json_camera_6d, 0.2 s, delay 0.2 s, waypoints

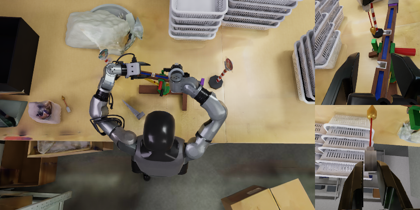R 84 -174 1081, 6 -54 84, -100 0 7, 15. L -41 -154 1102, 91 -4 41, 2 100 6, 41. Camera 1340, 0 -22 -98
{"right": {"position": [0.084, -0.174, 1.081], "rotation": [0.036, 0.844, 0.535, -0.997, -0.004, 0.073], "gripper": 0.015}, "left": {"position": [-0.041, -0.154, 1.102], "rotation": [0.408, 0.045, -0.912, 0.021, 0.998, 0.058], "gripper": 0.041}}

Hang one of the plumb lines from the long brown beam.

{"right": {"position": [0.070, -0.163, 1.106], "rotation": [-0.067, 0.827, 0.559, -0.985, -0.143, 0.093], "gripper": 0.000}, "left": {"position": [-0.041, -0.154, 1.102], "rotation": [0.408, 0.045, -0.912, 0.021, 0.998, 0.059], "gripper": 0.042}}
